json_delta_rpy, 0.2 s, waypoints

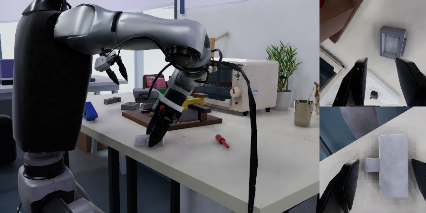R 169 -108 16, -45 23 -86, 45 89 0, 60. L 309 301 111, 43 -20 -88, -51 75 -42, 33. Camera -232 -733 236, 55 81 -19, 83 -56 0

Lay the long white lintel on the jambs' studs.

{"right": {"position": {"x": -0.5, "y": -0.8, "z": -2.1}, "rotation": {"roll": -0.1, "pitch": 0.1, "yaw": 0.4}}, "left": {"position": {"x": 0.1, "y": 0.1, "z": 0.1}, "rotation": {"roll": 0.0, "pitch": 0.0, "yaw": 0.1}}}
